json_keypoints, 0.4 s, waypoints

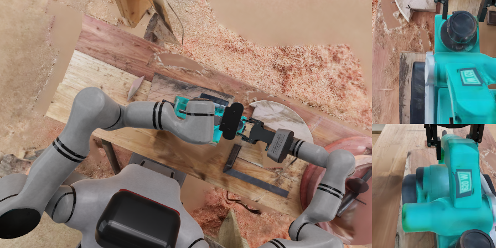R 331 -243 129, -3 66 -75, 100 4 -1, 50. L 314 -68 177, 1 -8 -100, -99 -11 0, 44. Camera 322 -4 920, -8 -4 -100, 39 -92 0
{"right": {"points": [334.2, -322.0, 219.1, 295.5, -244.3, 129.1, 365.9, -241.7, 128.6]}, "left": {"points": [312.5, -58.1, 296.9, 281.8, -71.9, 177.3, 345.9, -64.7, 177.4]}}

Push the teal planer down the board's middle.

{"right": {"points": [321.3, -283.9, 222.5, 293.2, -210.9, 124.9, 363.7, -218.2, 124.8]}, "left": {"points": [308.1, -25.0, 286.1, 277.3, -38.6, 166.4, 342.1, -31.2, 166.7]}}
